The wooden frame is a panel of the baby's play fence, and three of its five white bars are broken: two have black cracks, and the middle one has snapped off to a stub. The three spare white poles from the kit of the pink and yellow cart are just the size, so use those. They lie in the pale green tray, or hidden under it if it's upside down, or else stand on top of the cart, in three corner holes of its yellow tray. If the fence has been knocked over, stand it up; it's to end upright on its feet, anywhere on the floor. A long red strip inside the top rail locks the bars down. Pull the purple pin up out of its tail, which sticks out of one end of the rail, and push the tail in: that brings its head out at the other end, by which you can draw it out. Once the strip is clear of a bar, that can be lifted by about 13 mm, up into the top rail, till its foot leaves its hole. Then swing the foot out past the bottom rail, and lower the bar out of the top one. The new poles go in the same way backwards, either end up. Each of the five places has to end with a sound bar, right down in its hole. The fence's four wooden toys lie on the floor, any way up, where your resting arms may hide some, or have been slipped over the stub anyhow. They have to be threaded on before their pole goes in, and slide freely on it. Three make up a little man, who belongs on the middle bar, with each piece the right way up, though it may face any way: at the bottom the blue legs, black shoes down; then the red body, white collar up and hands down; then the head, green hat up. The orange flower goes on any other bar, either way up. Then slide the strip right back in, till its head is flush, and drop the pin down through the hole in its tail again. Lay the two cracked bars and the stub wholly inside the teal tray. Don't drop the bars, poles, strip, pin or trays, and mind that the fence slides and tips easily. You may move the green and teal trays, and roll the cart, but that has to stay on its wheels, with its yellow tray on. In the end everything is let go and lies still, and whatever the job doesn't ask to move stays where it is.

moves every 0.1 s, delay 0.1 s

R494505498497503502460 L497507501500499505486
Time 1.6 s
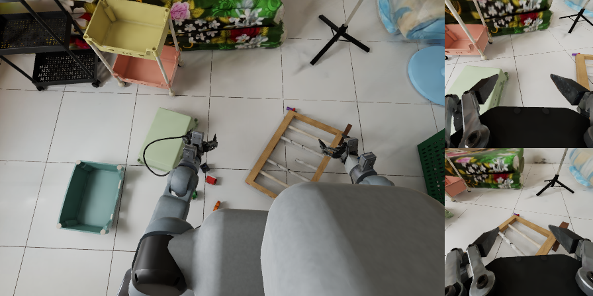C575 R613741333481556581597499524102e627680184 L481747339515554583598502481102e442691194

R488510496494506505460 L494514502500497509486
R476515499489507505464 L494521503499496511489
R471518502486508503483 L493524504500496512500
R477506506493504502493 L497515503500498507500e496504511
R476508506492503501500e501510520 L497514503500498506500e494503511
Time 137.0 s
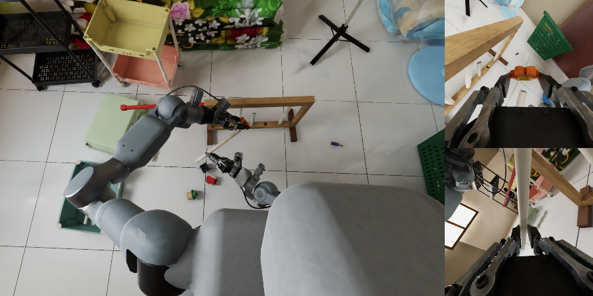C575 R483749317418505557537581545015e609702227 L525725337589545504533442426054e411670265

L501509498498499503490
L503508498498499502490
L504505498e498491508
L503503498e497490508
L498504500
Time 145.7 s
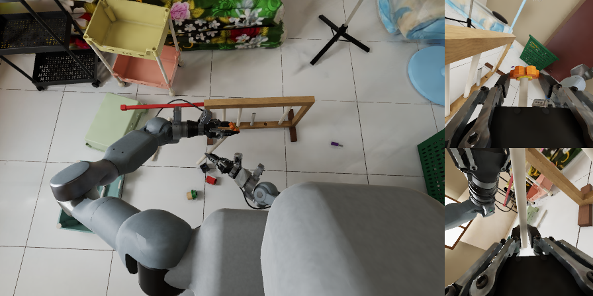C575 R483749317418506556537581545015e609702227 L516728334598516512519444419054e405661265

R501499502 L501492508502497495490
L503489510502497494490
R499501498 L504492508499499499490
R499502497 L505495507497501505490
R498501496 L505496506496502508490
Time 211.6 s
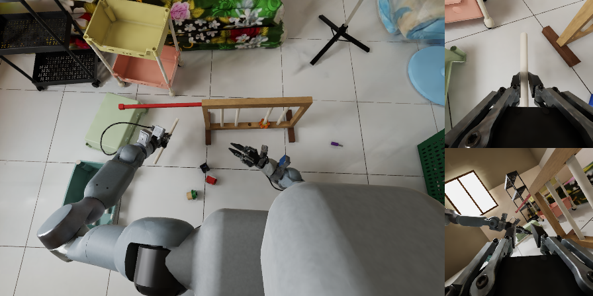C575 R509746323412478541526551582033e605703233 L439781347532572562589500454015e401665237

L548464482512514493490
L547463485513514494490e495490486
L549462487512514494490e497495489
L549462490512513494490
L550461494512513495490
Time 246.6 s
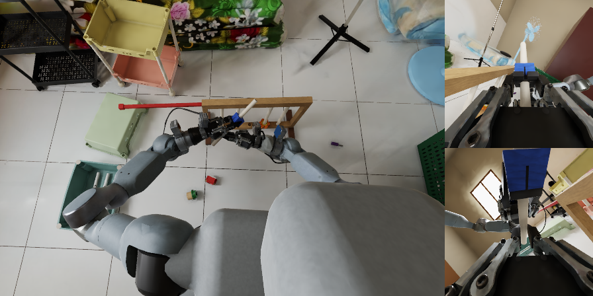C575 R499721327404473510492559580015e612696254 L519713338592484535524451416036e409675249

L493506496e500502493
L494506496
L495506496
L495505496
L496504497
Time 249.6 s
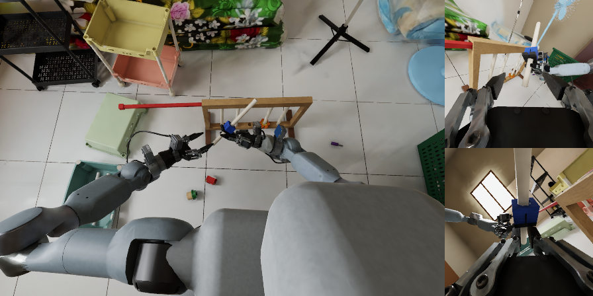C575 R499721328404473510492559580015e613695255 L488726323581519556558459430076e390642235

L495528478495496510500
R497502496 L496528480495496510500
R496504493 L498530479494497511500
R494505489 L499532478494497511500
R495504491 L500518486497498506500
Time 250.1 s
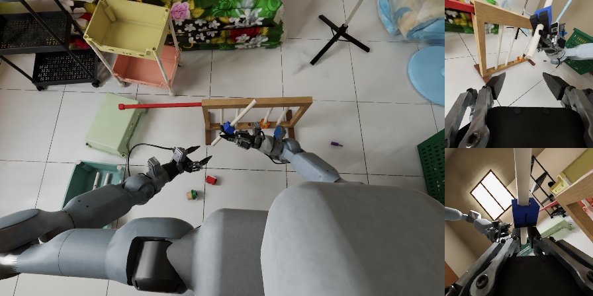C575 R499722327404473511492559580015e613695255 L484741314570540559571467438076e389637235

R494503491500499499490 L502519486496498505500
R493503491 L500527485495497509500
R494503489500500499490 L502532479494496510500
R496503492 L503519486496497505500e502510491
R496502491 L504519486496498505500e503513490
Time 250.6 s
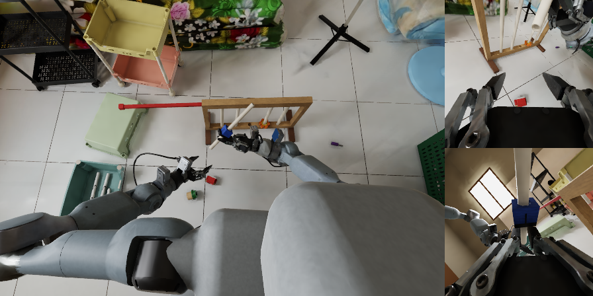C575 R497723324404474511493559581015e613696253 L483753306560554559579474444076e390640233

R495503491 L501527486495497510500
R495504490 L504530482494496510500
R494504490501500500490 L506529482494496510500
R493504490 L505531482494495511500
R493503490 L506526485495496509500
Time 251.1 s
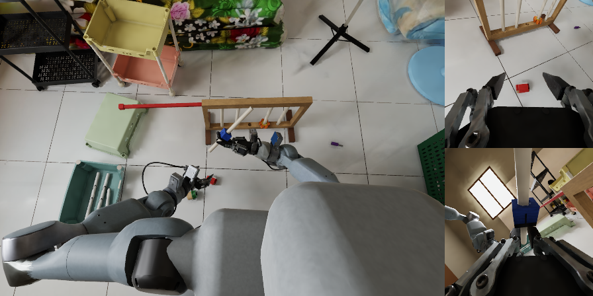C575 R495725321404475511494558581015e613696252 L483768298544570557586485451076e393649228

R495502493 L507522487495496508500
R497500496 L505519491496496509500
R497500496 L507515492497497507500
R497500496 L506512494497498505500
R497500497 L504509496498498504500
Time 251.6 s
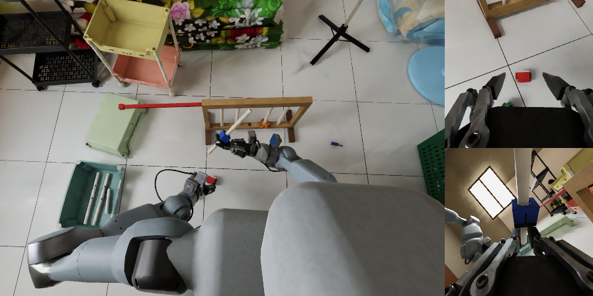C575 R495725320404475511494558581015e613697251 L484778292529580553591496458076e398660225

R497500497 L503507497498498503500
R497500497 L502508496498498503500
R498500497 L502507497499498503500e508512493
R498500497 L503507496498498503500
R498500497 L502508496498498503500
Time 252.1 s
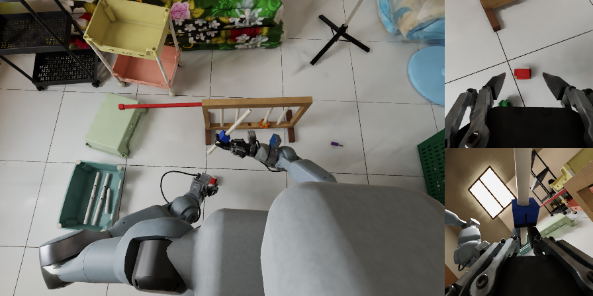C575 R494725320404475511494558581015e612697251 L485782290522583552592501461076e401666223

R498500497 L502507498498498503500
R498500498 L501504499
hold
hold
hold
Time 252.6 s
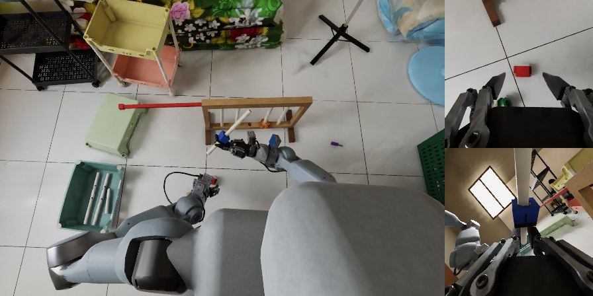C575 R494725319404474511494558581015e612697251 L485784289518585550593503462076e404669222

hold
L501510502
L502519504
L502523506501501500500
L501522506
L500515503
L500511503
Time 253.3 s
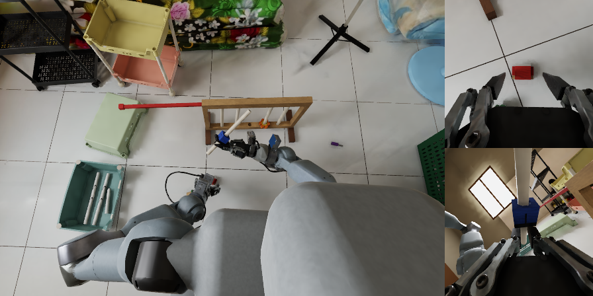C575 R494725319404474511494558581015e612697251 L486792291518584550592503462076e407674222

L502510503
L502510503
L501507502
L501506502
L501506502
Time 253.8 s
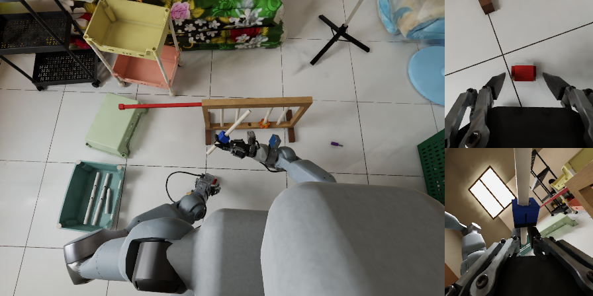C575 R494725319404474511494558581015e612697251 L486797292518584550592503462076e409677223

L502507502
L501507503
L502506502
L501503501500500500460
L501501500500500500460
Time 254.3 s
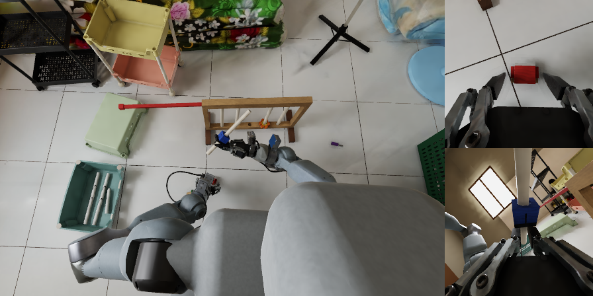C575 R494725319404474511494558581015e612697251 L486800293518584551592503462072e411678223

L501500501500500500460
L501500501500500500460
L501500501500500500460
L501500500500500500460
hold
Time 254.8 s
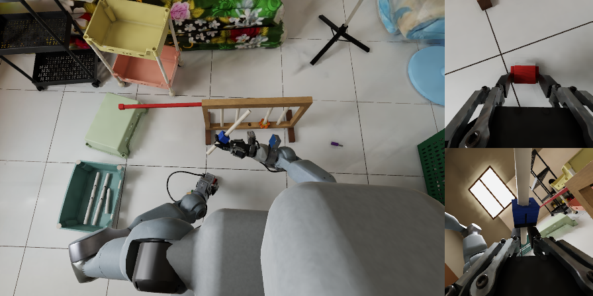C575 R494725319404474511494558581015e612697251 L487800293518584550592503462052e410678223

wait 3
L500485500
L501471499
L511458493499502493490
L521453484498503487490
L526453481498503484490
L531454481497503482490
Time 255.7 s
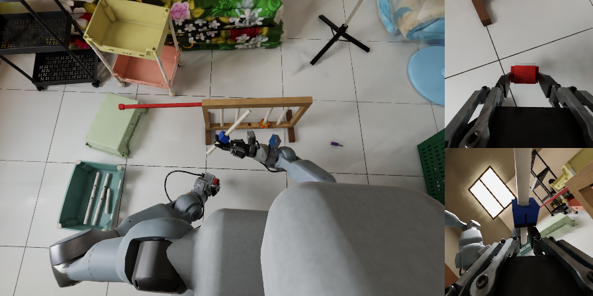C575 R494725319404474511494558581015e612697251 L492784289528583548591492460052e403669223

L529453486498504482490
L527451492499503482490e485472499
L525449497499503482490e487473500
L524447501499503482490
L520445509500504483490
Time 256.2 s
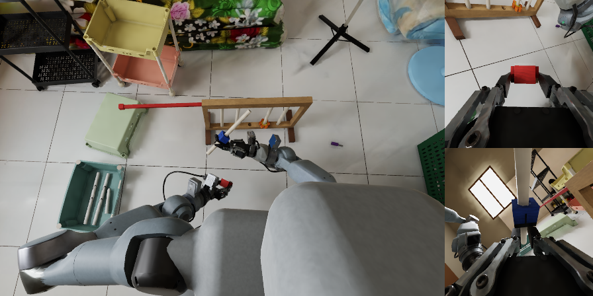C575 R494725319404474511494558581015e612697251 L506760284557571542581462456052e395654224

L520444511501504482490
L517443516503504482490
L515444517503505482490
L511445522503506483490
L508445526504506483490
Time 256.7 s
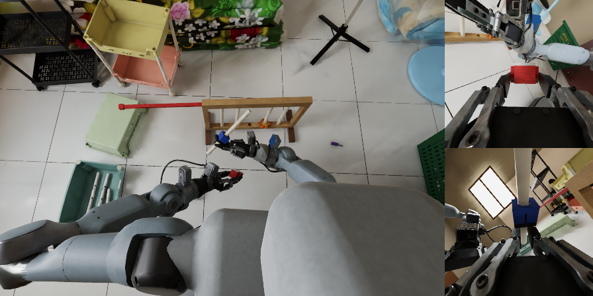C575 R494725319404474511494558581015e612697251 L516732289580547537560438450052e391644229

L505447529505505483490e500499502
L503449530505505483490e502507500
L500451534504504483490
L499452538505504484490
L498455542506503484490
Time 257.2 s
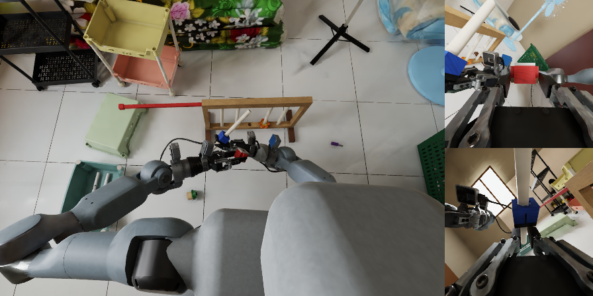C575 R494725319404474511494558581015e612697251 L520705303594517530532426441052e392646232

L497457544505502484490
L497462548505501485490
L499465551506501485490
L502477548506501488490e529547521
L504490542505501491490e529541523
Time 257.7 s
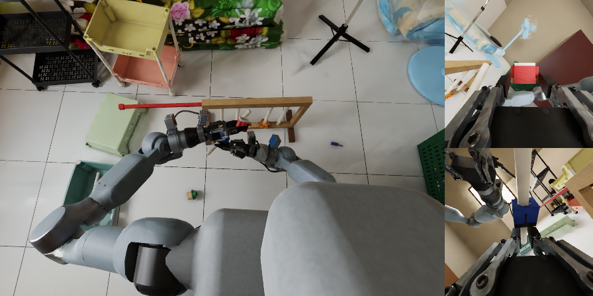C575 R494725319404474511494558581015e612697251 L521685324596488525508426433052e400665238

L504493540504500492490
L502497525502500496490
L505507520502500498490
L509514520503501499490
L510515521503501499490
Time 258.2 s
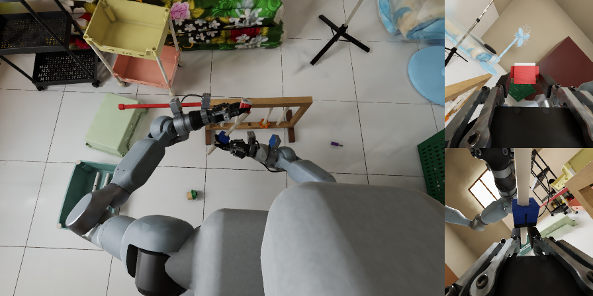C575 R494725319404474511494558581015e612697251 L525685338595477523500429429052e412678247

L507511519503500499490
L503506511
L503507507
L503508506501501500490
L505508505
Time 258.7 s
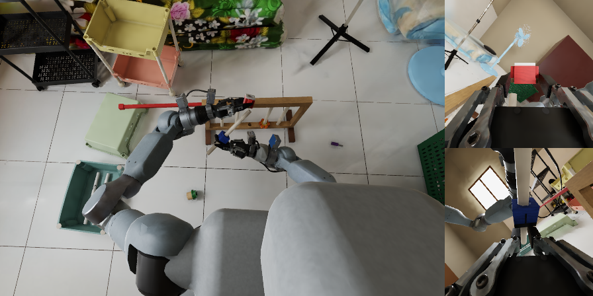C575 R494725319404474511494558581015e612697251 L528690345595476521499432427052e418683254

L503506506502500500490
L503505504
L503505504
L503505504
L502505504
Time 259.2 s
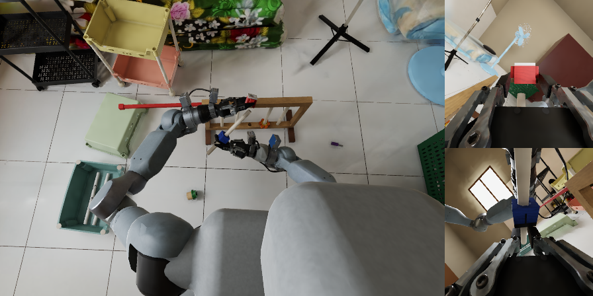C575 R494725319404474511494558581015e612697251 L530693347595476520498433426052e422685257

L501503502
hold
hold
hold
L499504496
L498508492
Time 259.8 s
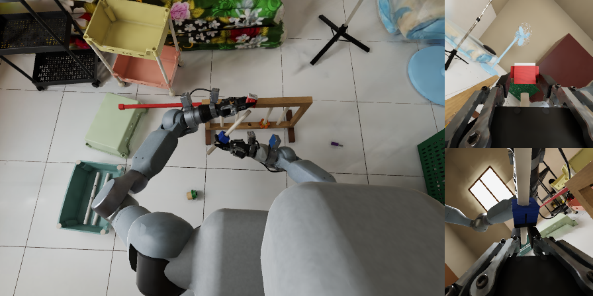C575 R494725319404474511494558581015e612697251 L530694347595475520498433426052e423685257

L497511491
L497510492
L499507495
L503505496
L505504497
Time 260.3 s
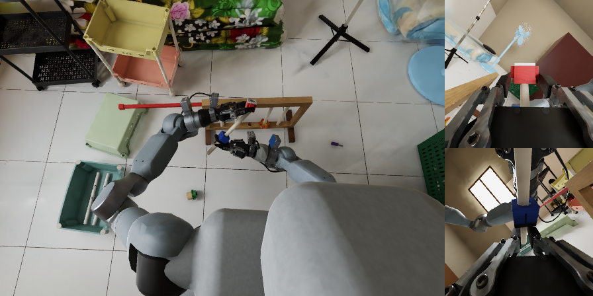C575 R494725319404474511494558581015e612697251 L530697344595475520498433426052e422686256

L506503497
L504503496500502502490
L502503496500503504490
L500503496500504505490
L499503497500504505490
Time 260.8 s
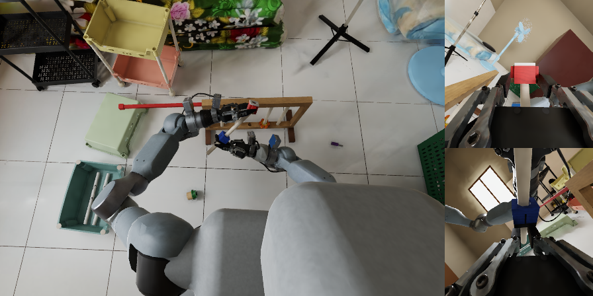C575 R494725319404474511494558581015e612697251 L532699343596478518499433426052e422685257

L499502497500505505490
L498502497500505505490
L498503498500505505490
L498503498500505506490
L497503498500507509490
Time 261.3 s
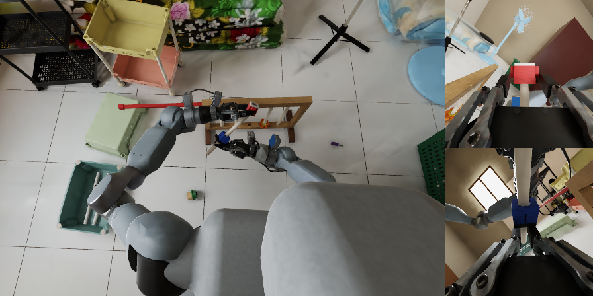C575 R494725319404474511494558581015e612697251 L531700342599487510498433426052e420682261

L496503497501509510490
L496501499501508509490
L496502499500506507490
L497501500500503504490
L498500501
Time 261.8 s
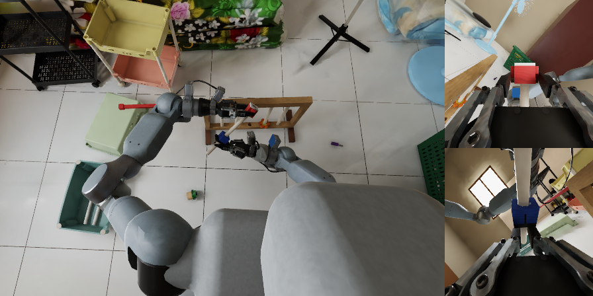C575 R494725319404474511494558581015e612697251 L530701341600501497498434425052e419677268

hold
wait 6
L499502499500503503490
L498503497500506507490
L495504497501505506490
L494506495501504504490
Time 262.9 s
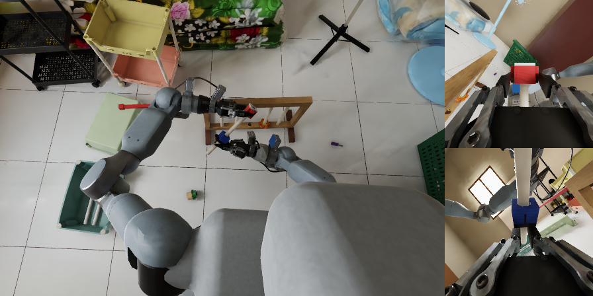C575 R494725319404474511494558581015e612697251 L529702340599507492499434425052e418674270

L488513490500502502490e489487501
L484515487e486487496
L488514490
L492511491
L491511490
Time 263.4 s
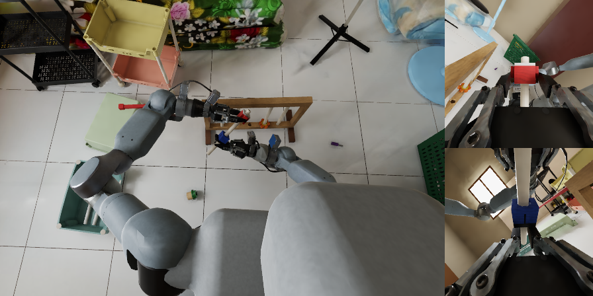C575 R494725319404474511494558581015e612697251 L523707336599510490499434425052e414670270

L489513490
L494509493e495494499
L495507494e495494500
L495507494
L496506494
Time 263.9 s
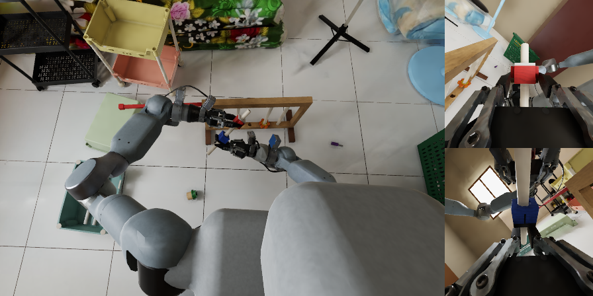C575 R494725319404474511494558581015e612697251 L519711333599510490499434425052e412668269

L496506494
L496506495
L495506495
L496506495
L498504496500500500516
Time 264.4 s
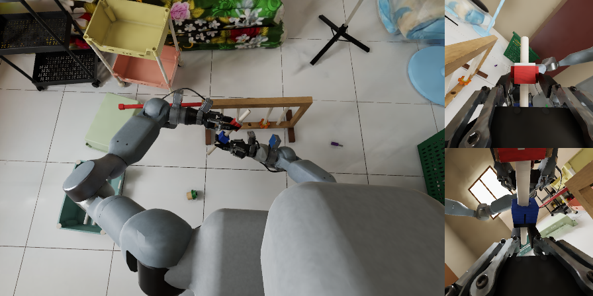C575 R494725319404474511494558581015e612697251 L516713331599510490499434425052e411668267

L500503498500500500516e499496502
L501502498500501500514e499496503
L501501499500501500505
hold
L502501499
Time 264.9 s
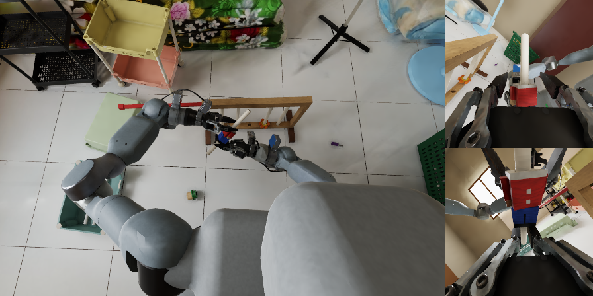C575 R494725319404474511494558581015e612697251 L516713331599510489499434425066e410667268

L502501499
L502501499
L502500498
L502500498
L502500498
L502501499
L502501499
L502500499
L502500498
L502500498
L502500498
L502500498
L502500499
L502501499
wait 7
L486496504
L473492508
L463489509502498503494
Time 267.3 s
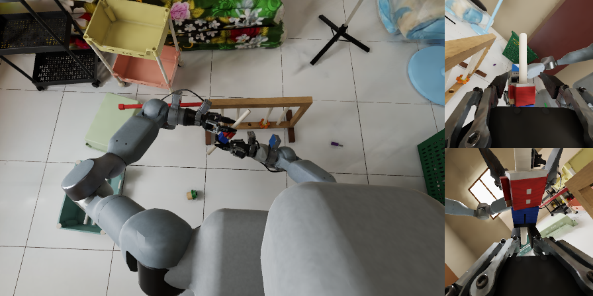C575 R494725319404474511494558581015e612697251 L513713331599509488497434425066e409666267

L463487506504497505494
L467486503505497505500
L470491496507497506500
L468497489508497508500
L474499488506498507500
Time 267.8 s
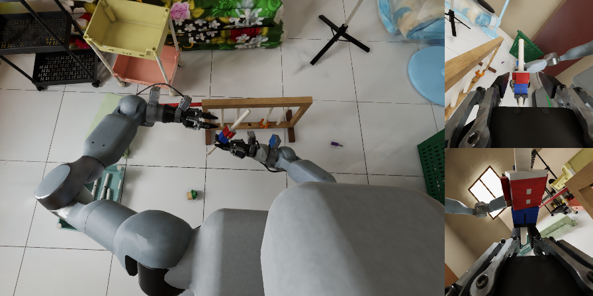C575 R494725319404474511494558581015e612697251 L496709332598519495507441420061e401656261

L479507486506498507500
L480516483507499508500
L476522480506499509500
L486512488504499505500
L490516487503500505500
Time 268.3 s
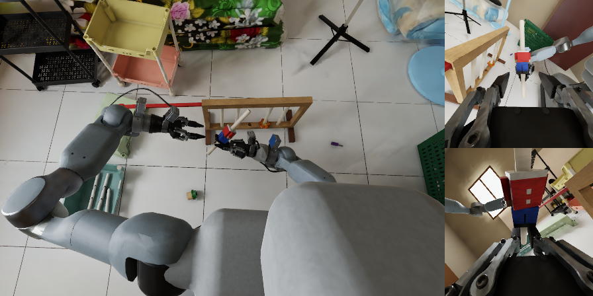C575 R494725319404474511494558581015e612697251 L484715326595533501517452414061e394645252

L489523484504501507500
L485529480504500509500
L491519487502500505500
L494520486501501505500
L493527486503502508500
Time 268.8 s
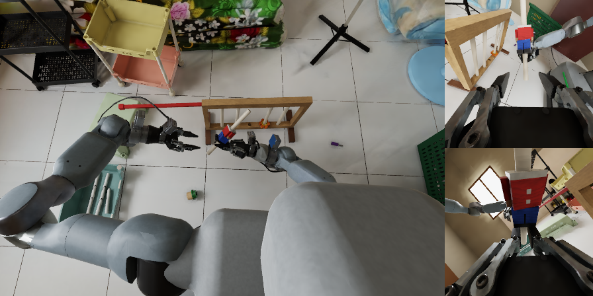C575 R494725319404474511494558581015e612697251 L478726319590543503522460411061e391641248

L492532482503502510500
L496519488502501506500
L497519487501502506500
L496527486502502508500
L496532483502502510500
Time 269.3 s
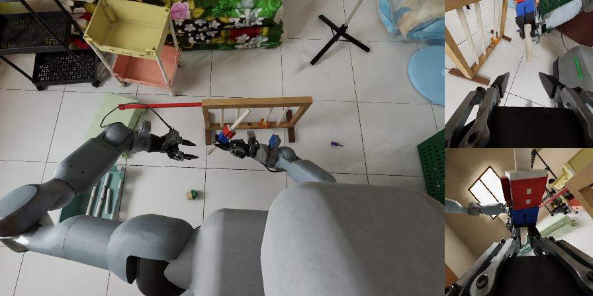C575 R494725319404474511494558581015e612697251 L475739313583555503524468409061e391640247

L498521488501502506500
R496506496499503499490 L498519488501502506500
R492511493499505499490 L495527486503502510500
R490514487499504500490 L497531480502503511500
R493509491 L499518486501502506500
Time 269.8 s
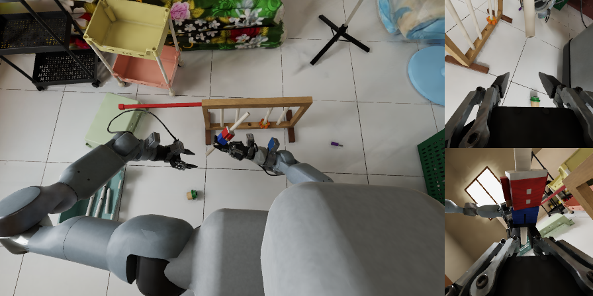C575 R492728318404475515498558581015e612698248 L472753306573568503525476406061e391640246

R493511492499503500490 L498517486501501506500
R493514493499506500490 L493524482503501509500
R490516489498506500490 L492528474503502511500
R494511492499503499490 L496516482501501506500
R494511493499503499490 L496513482501501506500
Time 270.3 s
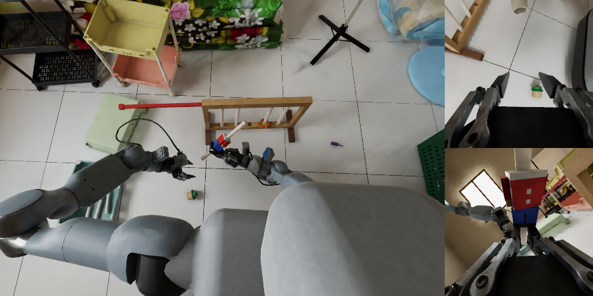C575 R488733314406475523504560580015e608701243 L469765298563578504526484405061e390639245

R492513493499505500490 L490519480503500509500
R489516488498505500490 L490523470503501510500
R494512492499503500490 L495514478501501506500
R495510493499502500490 L494512478501500506500
R495510495499503500490 L490514479503500509500
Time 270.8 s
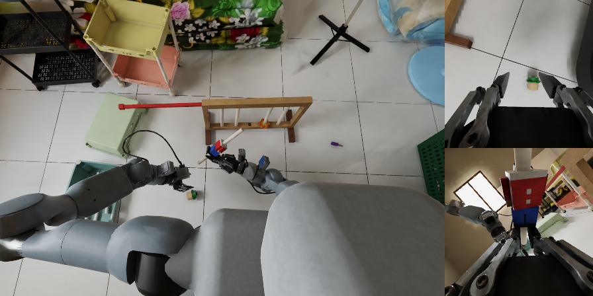C575 R484738311408475529509560579015e604703239 L465773289552585508527493404061e390638243

R494511493499503500490 L492515471501500509500
R496510494499503499490 L496511478501500506500
R498507497 L496506486501500504500
R497505496 L496505489501500504500e500502494
R496505496500502500490 L496505490501501504500e500503494
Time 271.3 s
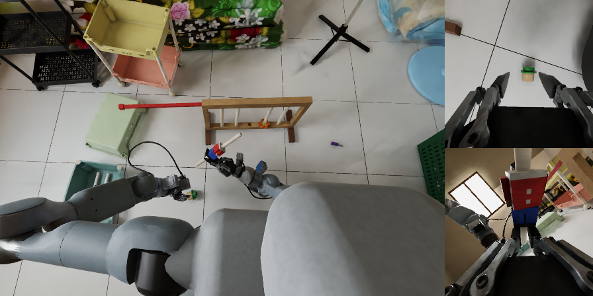C575 R482741309409476533513561578015e602704237 L461779280541590511527500404061e390637242

R496506495 L498505491500500503500
R497507494 L499504494500500502500
R498506497499501500490 L499504495501500502500
R497505496 L499504493501500503500
R497505496499502500490 L499504492
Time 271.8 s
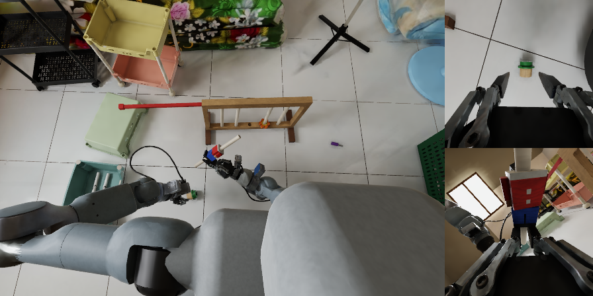C575 R481743308410476535514561578015e600704235 L459781277536592512527502404061e390638240

R498505497 L500503493500500502500
R499504497 L499502496
R500502498 L501500498
R500502499
R500502499
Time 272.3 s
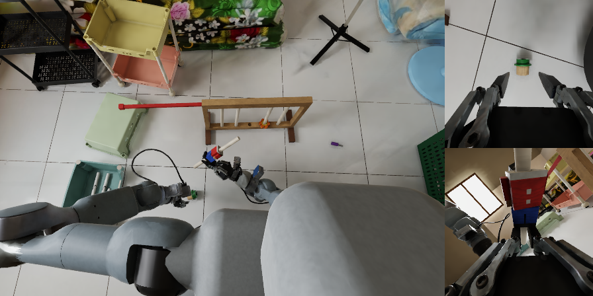C575 R480744307410476537515562577015e598705234 L459782274534593512527503404061e390639240

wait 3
L501509501
L502518501
L501523501500501500500
L500521501
L499514501
L500511501
